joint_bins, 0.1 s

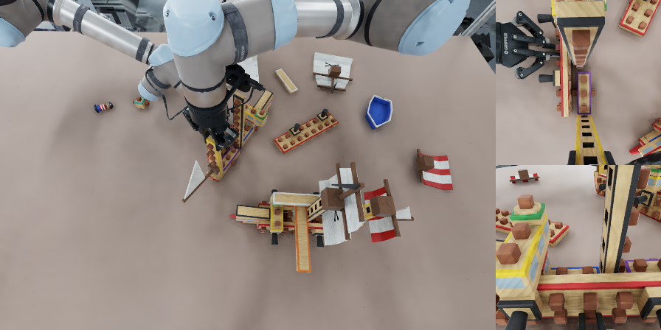R joints 10 -62 78 -16 72 24, 349 -4 22, 46 64 -62, 81 -59 -1, 13. L joints -37 -155 -78 -77 -114 -207, 511 -38 210, 1 -1 -100, 59 81 0, 32. Camera 803 7 704, -42 7 -91, 6 100 5

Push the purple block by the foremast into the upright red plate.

128 128 128 128 128 128 0 128 127 129 129 128 128 1
